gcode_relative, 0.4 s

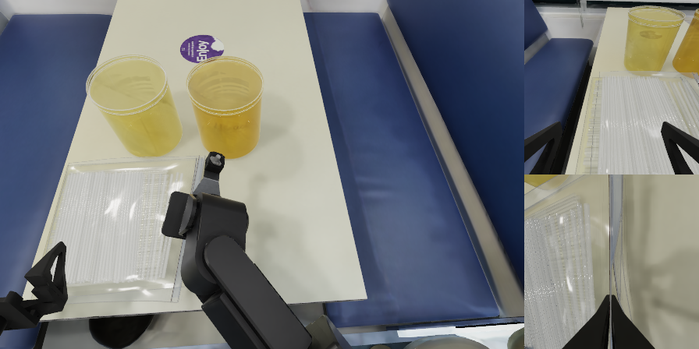R 514 22 57, 35 38 -86, -11 -89 -43, 2. L 444 235 133, 93 1 -37, 2 -100 2, 99. Camera 325 -78 547, 49 -6 -87, -7 -100 4

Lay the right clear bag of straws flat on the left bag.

T1 G91 G1 X0.2 Y2.8 Z-4.2 A0.0 B0.0 C0.0 S0.0
